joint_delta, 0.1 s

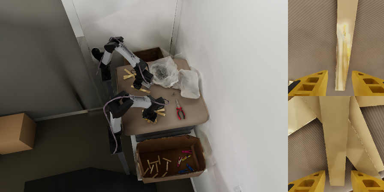R joints 18 100 56 -47 1 -35, 267 -224 14, -1 0 -100, 80 -60 -1, 31. L joints -44 114 79 -61 2 -10, 245 74 27, -9 5 -99, -55 -83 0, 31. Camera 107 -809 1262, 11 53 -84, 98 -21 0

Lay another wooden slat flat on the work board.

R501495497498500501483 L531432487471529442501
